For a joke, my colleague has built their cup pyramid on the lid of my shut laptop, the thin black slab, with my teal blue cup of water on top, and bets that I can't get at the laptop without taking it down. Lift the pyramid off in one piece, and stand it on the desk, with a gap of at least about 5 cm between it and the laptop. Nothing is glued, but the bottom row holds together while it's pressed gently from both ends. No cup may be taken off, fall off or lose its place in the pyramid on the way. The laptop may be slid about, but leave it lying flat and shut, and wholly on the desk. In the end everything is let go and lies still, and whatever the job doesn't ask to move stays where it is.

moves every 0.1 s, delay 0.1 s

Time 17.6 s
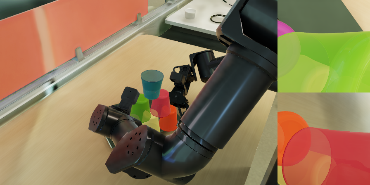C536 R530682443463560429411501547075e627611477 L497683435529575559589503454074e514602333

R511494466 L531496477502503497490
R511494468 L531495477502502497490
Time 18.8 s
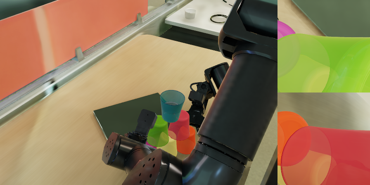C536 R543686420463560429411501546075e639612468 L510687412529575560589502454074e519595313

R494500494 L515503503502502497490
R493499496 L514503506502502497490
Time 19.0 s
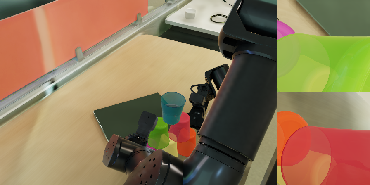C536 R543688419463559428411502546075e638612467 L510688411529575559589502454074e520596313

R492500497499500503490 L513503507502502498490
R491498497499500503490 L512501507502502498490
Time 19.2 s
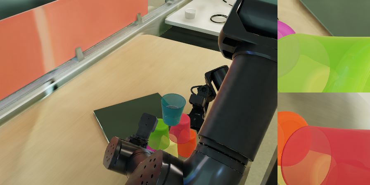C536 R544689419464559428411502546075e638612467 L511689410530575559589502454074e520596313

R491497498 L512500506502502498490
R492498499 L512501506502502498490
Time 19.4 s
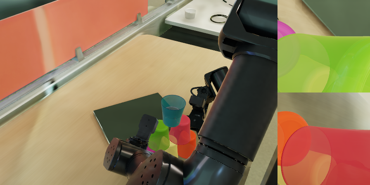C536 R544690418464559428411502546075e637612467 L511690410530575559589502454074e520597313

R493497499 L512500506501502498490
R492495499 L512498506501502498490
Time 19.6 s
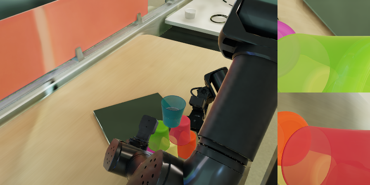C536 R544690418464559428411502546075e637612467 L511691410530575559588502453074e520597314

R492495499 L512498506501502498490
R492495499 L512498506502501497490
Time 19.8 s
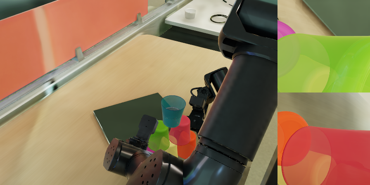C536 R544690418464559428411501546075e637612467 L511691410530575559588502453074e520597314

R492495499 L512498506502501497490
R492495499 L512498506501502498490
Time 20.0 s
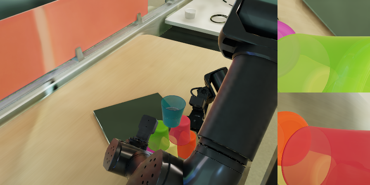C536 R544690418464559428411501546075e637612467 L511691410530575559588502453074e520597314

R492495498 L513498506
R493495498 L513498506501502498490
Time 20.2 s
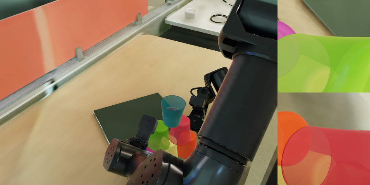C536 R544690418464559428411501546075e637612467 L511691410530575559588502453074e520597314

R492495499 L512498505502502498490
R492495499 L512498505502502498490
